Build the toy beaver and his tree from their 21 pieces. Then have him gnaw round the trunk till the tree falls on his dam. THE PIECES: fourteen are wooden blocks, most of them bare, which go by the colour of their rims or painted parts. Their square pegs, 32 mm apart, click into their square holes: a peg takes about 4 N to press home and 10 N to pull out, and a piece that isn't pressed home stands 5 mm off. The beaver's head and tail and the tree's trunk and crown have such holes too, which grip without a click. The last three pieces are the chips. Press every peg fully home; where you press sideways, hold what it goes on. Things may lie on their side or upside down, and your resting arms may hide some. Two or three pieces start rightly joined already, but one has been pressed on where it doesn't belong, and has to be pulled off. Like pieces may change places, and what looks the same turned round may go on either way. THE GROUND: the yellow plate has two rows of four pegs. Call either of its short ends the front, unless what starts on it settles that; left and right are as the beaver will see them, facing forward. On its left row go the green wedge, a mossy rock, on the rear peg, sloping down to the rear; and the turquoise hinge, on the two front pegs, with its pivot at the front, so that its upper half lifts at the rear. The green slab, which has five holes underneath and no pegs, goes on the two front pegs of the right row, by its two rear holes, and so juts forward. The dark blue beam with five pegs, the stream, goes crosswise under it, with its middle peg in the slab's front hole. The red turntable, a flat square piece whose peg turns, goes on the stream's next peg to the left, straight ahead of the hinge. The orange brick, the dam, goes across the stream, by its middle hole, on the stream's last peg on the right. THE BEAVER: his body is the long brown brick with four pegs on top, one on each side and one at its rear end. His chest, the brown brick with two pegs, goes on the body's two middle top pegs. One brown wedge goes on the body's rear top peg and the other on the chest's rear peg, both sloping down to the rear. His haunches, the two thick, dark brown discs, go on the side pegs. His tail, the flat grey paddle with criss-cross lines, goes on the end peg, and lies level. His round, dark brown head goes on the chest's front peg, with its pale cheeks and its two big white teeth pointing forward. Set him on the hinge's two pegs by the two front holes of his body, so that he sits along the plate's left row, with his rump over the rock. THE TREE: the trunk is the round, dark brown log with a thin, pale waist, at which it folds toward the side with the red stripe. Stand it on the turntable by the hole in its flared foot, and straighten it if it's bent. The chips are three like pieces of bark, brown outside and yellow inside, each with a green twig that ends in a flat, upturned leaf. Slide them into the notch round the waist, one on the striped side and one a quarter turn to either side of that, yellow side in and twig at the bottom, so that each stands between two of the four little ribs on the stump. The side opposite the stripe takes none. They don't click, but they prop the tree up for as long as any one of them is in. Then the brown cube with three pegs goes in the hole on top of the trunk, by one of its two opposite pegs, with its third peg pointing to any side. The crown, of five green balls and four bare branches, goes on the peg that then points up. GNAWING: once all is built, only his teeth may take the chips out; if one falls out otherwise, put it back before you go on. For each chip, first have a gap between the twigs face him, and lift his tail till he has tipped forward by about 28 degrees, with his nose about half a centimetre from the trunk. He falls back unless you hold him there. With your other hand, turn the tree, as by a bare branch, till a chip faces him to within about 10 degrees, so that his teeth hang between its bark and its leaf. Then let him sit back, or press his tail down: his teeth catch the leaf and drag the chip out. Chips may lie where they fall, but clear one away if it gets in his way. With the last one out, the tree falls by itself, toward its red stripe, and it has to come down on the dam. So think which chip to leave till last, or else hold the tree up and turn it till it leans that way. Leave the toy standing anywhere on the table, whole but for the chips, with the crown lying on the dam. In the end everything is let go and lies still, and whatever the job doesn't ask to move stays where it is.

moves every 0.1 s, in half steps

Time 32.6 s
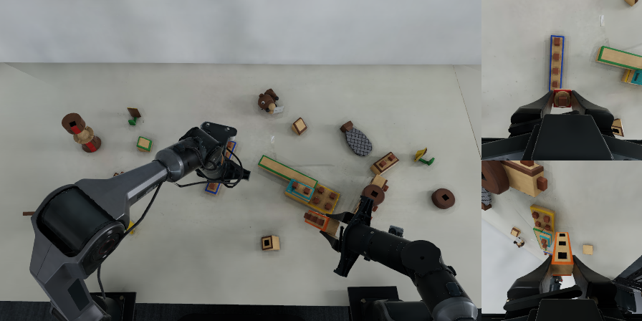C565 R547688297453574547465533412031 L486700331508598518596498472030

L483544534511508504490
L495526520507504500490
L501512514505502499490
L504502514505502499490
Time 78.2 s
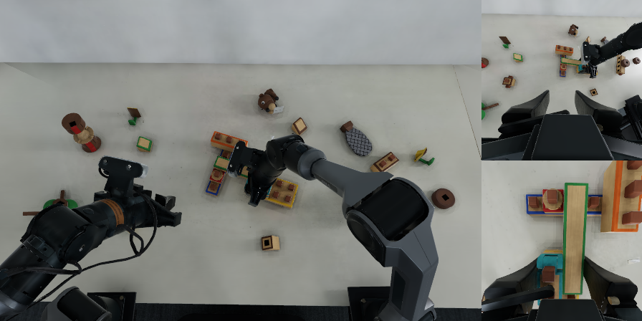C565 R508710329476597506532502595063 L462659301532582548594481471044

R507472511
R497474512505500503490
R491476511507500504490
R491476511507500504490
R491476511507498504490
R493476512507498504490
R493476512507500504490
R493476512507500504490
R493476512507500504490
R493478512507498504490
R493478512507500504490
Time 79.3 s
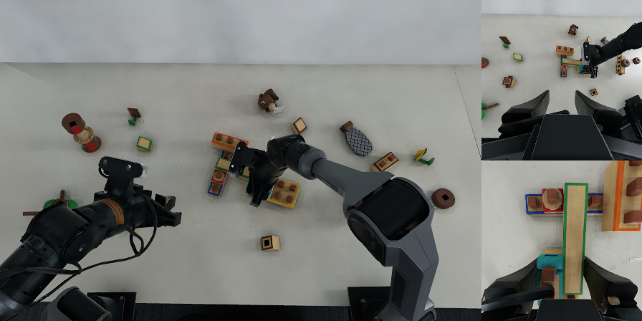C565 R509710329476597506531502595063 L462659301532582548594481471044

R494480510505500503490
R494482510
R496488507
R499496502
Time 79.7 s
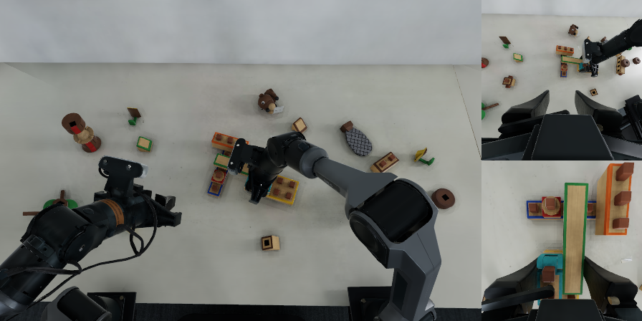C565 R508707330475596508531500595063 L462659301532582548594481471044

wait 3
R506502501499498497490
R511502504497496494490
R511504502498496496490
R512506500
